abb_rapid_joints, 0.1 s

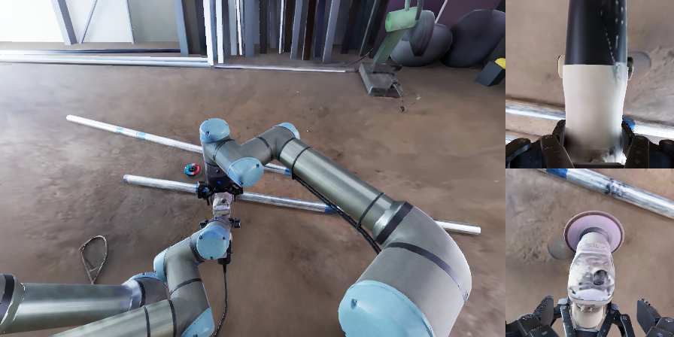R joints 127 -73 76 -93 -87 211, 404 155 305, -3 4 -100, 11 -99 -4, 87. L joints 22 -119 144 -131 -54 -65, 383 161 207, 63 3 -78, -4 100 0, 59. Camera -41 66 971, 67 -3 -74, -4 -100 0
T_ROB_R: MoveAbsJ [126.7,-73.4,75.8,-93.0,-87.2,211.1], vmax, fine, tool0;
T_ROB_R: g_MoveTo 87.0;
T_ROB_L: MoveAbsJ [22.2,-119.2,144.2,-130.9,-53.9,-64.5], vmax, fine, tool0;
T_ROB_L: g_MoveTo 59.2;

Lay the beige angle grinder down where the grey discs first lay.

T_ROB_R: MoveAbsJ [123.2,-75.9,73.9,-88.3,-87.2,207.6], vmax, fine, tool0;
T_ROB_R: g_MoveTo 87.6;
T_ROB_L: MoveAbsJ [29.2,-117.1,143.6,-133.7,-57.9,-61.3], vmax, fine, tool0;
T_ROB_L: g_MoveTo 18.7;
